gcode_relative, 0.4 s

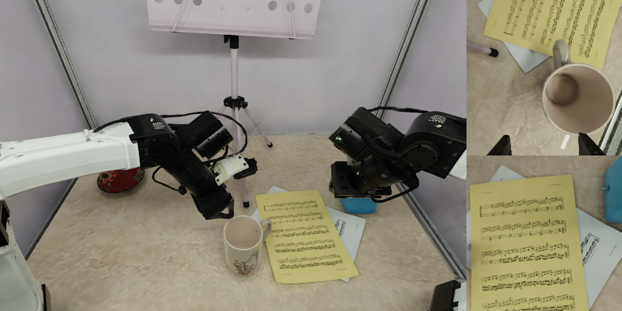R 227 -228 235, 54 5 -84, 3 -100 -5, 42. L 211 33 200, 18 -41 -89, -91 -41 1, 51. Camera -181 6 666, 77 1 -64, 0 -100 -1

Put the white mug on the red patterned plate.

T1 G91 G1 X0.0 Y0.0 Z0.0 A0.0 B0.0 C0.0 S42.4
T2 G91 G1 X4.8 Y-14.8 Z-32.3 A0.0 B0.1 C0.0 S51.7
